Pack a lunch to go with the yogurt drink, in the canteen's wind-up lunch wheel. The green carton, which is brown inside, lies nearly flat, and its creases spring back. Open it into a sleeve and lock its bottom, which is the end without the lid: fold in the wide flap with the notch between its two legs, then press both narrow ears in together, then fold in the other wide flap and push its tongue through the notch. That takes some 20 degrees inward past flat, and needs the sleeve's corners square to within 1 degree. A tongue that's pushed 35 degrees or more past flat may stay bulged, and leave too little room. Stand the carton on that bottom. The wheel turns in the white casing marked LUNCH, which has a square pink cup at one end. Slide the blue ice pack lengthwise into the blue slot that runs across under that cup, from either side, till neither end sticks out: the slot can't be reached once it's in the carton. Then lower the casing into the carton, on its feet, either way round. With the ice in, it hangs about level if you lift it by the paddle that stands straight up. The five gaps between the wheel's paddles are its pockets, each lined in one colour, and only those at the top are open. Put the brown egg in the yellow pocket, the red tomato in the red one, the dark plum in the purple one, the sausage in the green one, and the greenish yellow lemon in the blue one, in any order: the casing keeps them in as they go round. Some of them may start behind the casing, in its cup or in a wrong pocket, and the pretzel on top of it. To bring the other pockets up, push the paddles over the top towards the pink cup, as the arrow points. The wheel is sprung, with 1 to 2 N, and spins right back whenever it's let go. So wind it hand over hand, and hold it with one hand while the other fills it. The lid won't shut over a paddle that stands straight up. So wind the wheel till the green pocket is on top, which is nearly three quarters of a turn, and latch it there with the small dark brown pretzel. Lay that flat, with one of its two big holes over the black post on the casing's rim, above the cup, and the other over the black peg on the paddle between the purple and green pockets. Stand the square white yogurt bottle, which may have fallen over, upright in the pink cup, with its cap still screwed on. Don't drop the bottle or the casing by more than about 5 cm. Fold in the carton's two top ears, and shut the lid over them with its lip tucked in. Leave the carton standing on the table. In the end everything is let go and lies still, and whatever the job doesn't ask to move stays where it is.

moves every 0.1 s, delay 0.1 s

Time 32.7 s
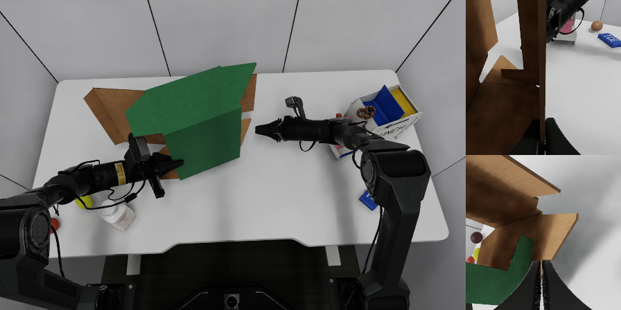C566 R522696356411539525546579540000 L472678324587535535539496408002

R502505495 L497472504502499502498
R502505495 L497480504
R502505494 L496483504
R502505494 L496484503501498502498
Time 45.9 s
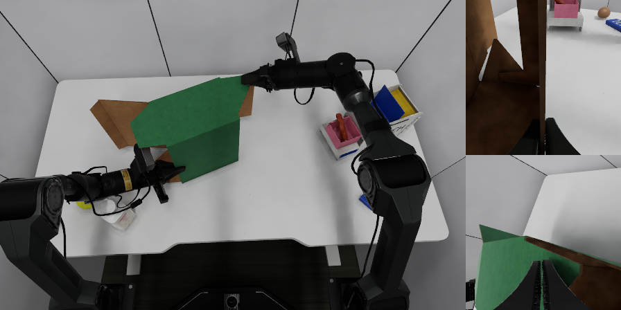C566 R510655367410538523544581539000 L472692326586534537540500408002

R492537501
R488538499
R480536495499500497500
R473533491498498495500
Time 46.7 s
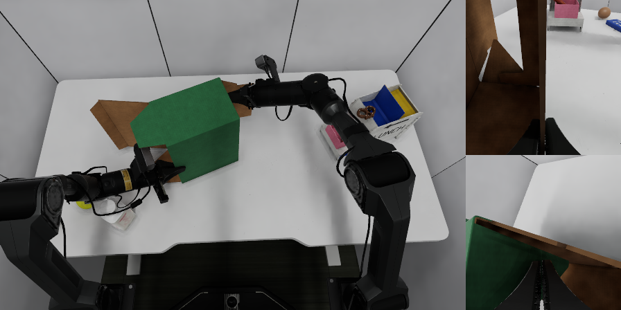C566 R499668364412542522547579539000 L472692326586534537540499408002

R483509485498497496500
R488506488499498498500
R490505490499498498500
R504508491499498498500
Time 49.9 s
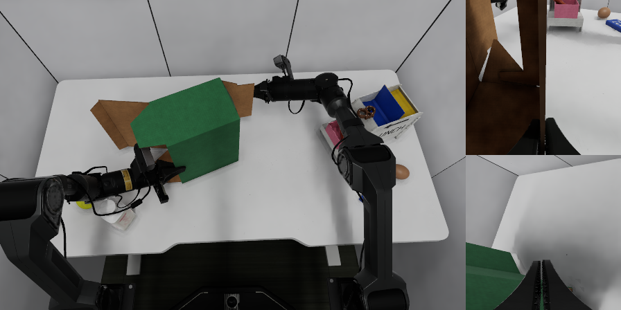C566 R514685382410537523543582538000 L472692326586534537540499408002

R499504503
R499504503
R499504503
R499504503
R499504503
R499504502
R499503501
hold
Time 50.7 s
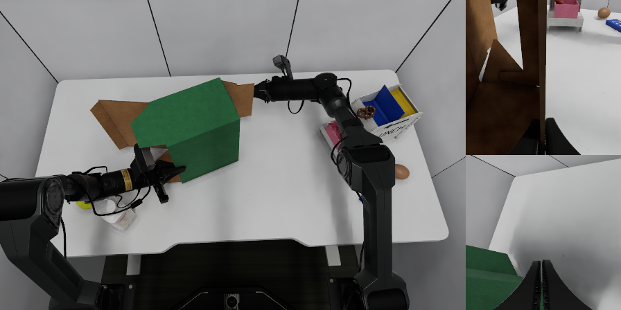C566 R514686383411538524545581538000 L472692326586534537540499408002

hold
hold
R501502486503497499500
R503503472505494498500
R503503463507491497500
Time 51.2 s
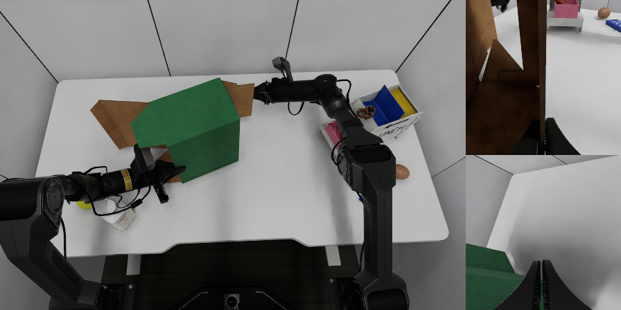C566 R514688379411540522546579540000 L472692326586534537540499408002

R502498462509491498500
R499497463509491499500
R496497464508491500500
R492497467507491500500
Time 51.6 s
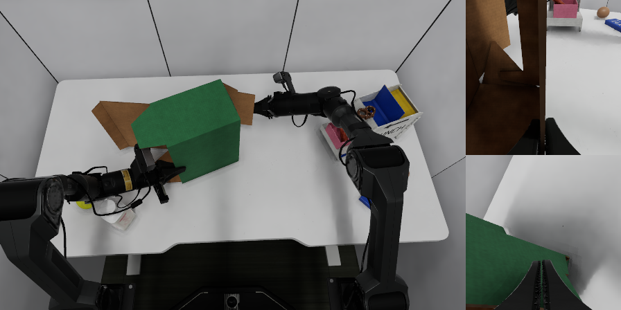C566 R516690368411542519546573551000 L472692325587534536538501408002

R489497467506491501500
R485498466504490501500 L500499501
R482499466503489501500 L501498502497498498498
R481499468503490501500 L502497501497499498498
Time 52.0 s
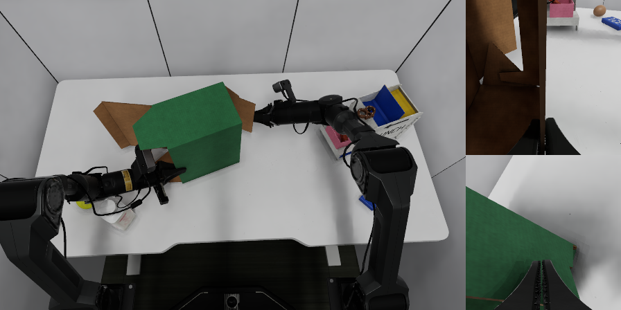C566 R515690362411543517544568558000 L472692325587534536537502407002

R482499470502491502500 L503496501496499497498
R483500472502491502500 L503496501497499497498
R484500474502492502500 L503497501497499498498
R482500472501491502500 L502497501
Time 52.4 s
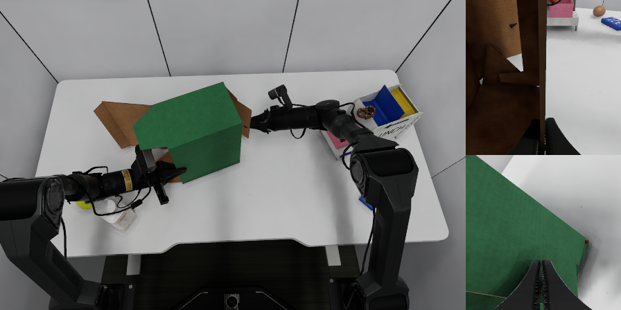C566 R513690358411543516542565563000 L472692325587534535537501407002

R480501471500491501500 L502497501498499498498
R480501470500491501500 L502497501
R481501469501491501500 L502497501
R481500469501491502500 L503497501
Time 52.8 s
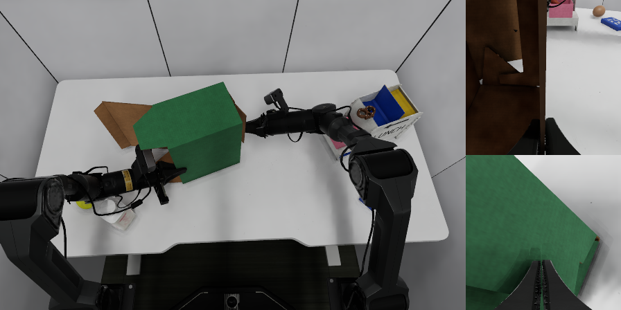C566 R510691354411543513540563566000 L472692325587534535537501407002

R481499470501492502500 L503497501
R481497473500493502500 L503496501
R481496475499493503500 L504496501499500498498
R482495478499494503500 L504496500
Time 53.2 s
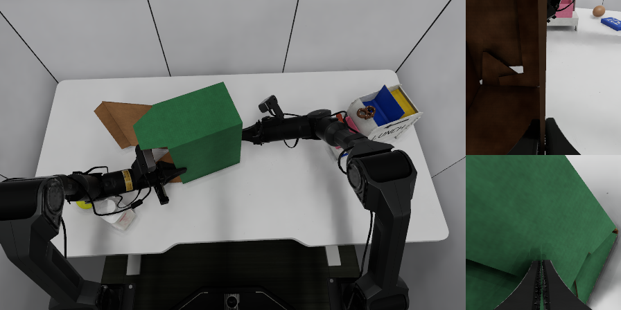C566 R507692349411544510538562569000 L472692325587534535537501407002

R485495481499494503500 L504496500
R485495481499494503500 L505495500
R482494479499494503500 L505495500
R480494477499493504500 L505495500
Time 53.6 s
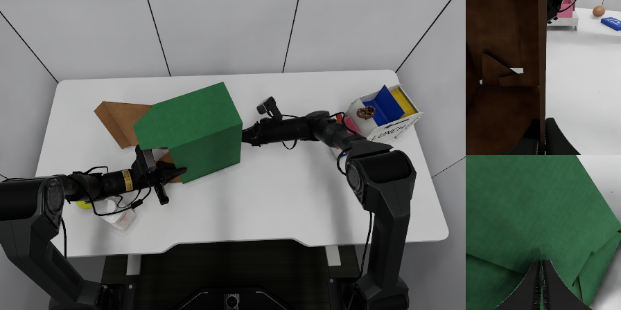C566 R506692349411544511539561569000 L472692325587534535537501407002

R478494476498493504500 L506495500499501498498
R479494476498492504500 L506495500
R479494476498492504500 L506495500
R479494476498492504500 L506495500
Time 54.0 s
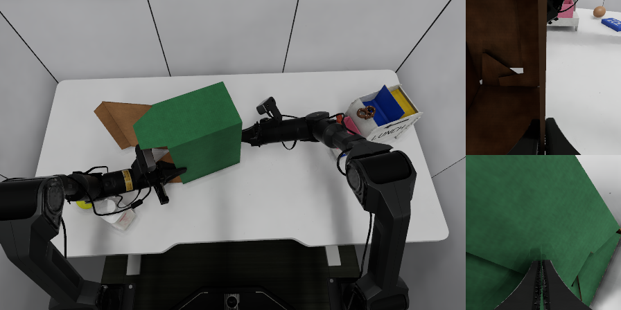C566 R506692349411544512539561569000 L472692325587534535537500407002

R479494476498492504500 L506494500
R480494475498491504500 L506495499
R479494475498491504500 L506495499
R479493475498491504500 L506494500
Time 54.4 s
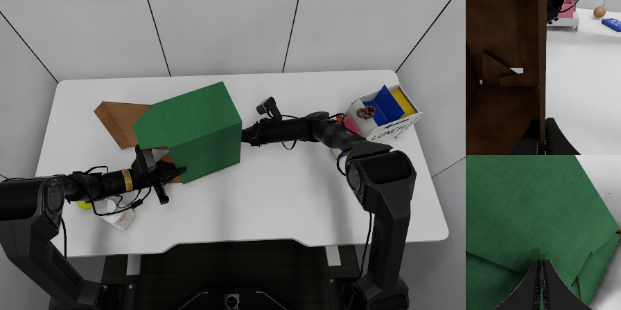C566 R506692349411544512539561569000 L472692325587534535538500407002

R480493475498491504500 L506495499
R479498475498491504500 L506495499
R479503475498491504500 L506494500
R478506475498491504500 L506495499
R477509474497491504500 L506495499
R474508471496491504500 L507494499
R472507468496490504500 L508494498502502498498
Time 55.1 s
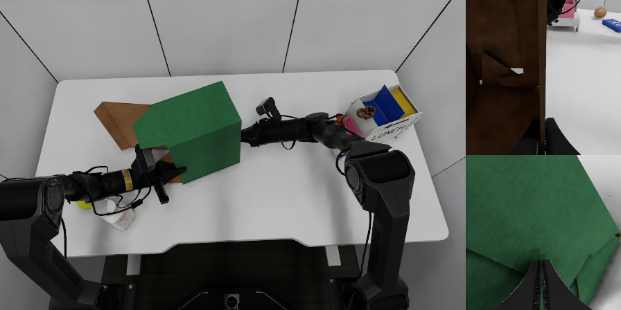C566 R506693349411543513539559570000 L472692325587534536538499408002

R469506466495490504500 L508493498502503498498
R467505464495489504500 L509493497503503498498
R468504463495489503500 L509493497503503498498
R469504463495488503500 L509493497503503498498
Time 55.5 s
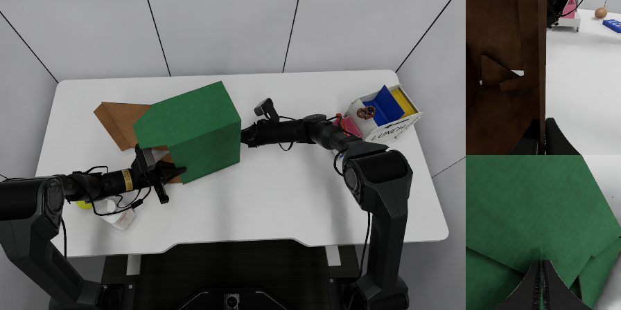C566 R504693349410542514539560570000 L472692325587534536539498408002

R468504462495488503500 L510493497503504498498
R466503460495487504500 L510492497503504498498
R464503458495487504500 L510492497504504498498
R464502458495486504500 L511492497504504498498
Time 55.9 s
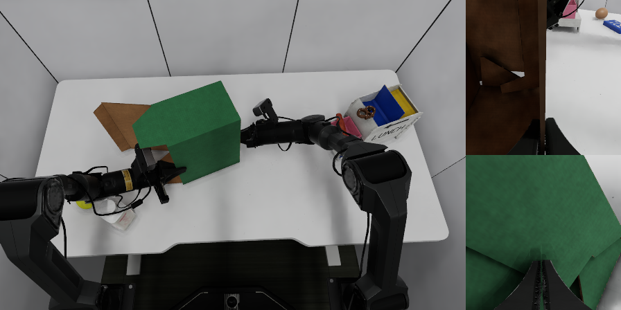C566 R503693349411542514539560570000 L472692325587534536539498408002

R466502458495486504500 L511492497504504498498
R468501459496486504500 L511492496504505498498
R471501460496487504500 L510492497503504498498
R471501460496487504500 L510492497503504498498
